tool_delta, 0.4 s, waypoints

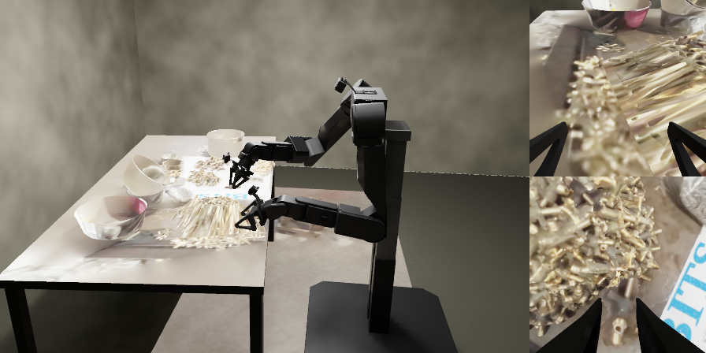R -133 720 1870, -49 83 -25, -45 1 89, 33. L -86 743 1583, -91 39 15, 16 -1 99, 99. Camera 819, 0 34 94, 100 0 0

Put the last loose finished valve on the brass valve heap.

R557418533513502480467
